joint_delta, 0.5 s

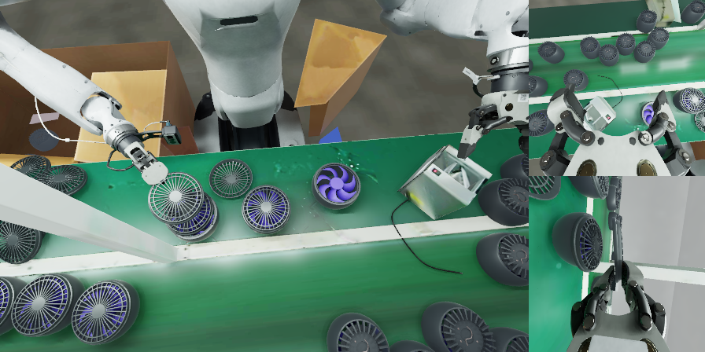R joints -71 -5 6 -114 -145 48 22, 275 -233 148, 78 61 -15, 12 9 99, 12. L joints 99 -48 -129 -127 30 -4 -68, 415 423 347, 81 -10 -58, -12 -99 1, 121. Camera 568 -9 724, -42 6 -90, 13 99 0

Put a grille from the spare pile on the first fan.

R504472504480477459515488
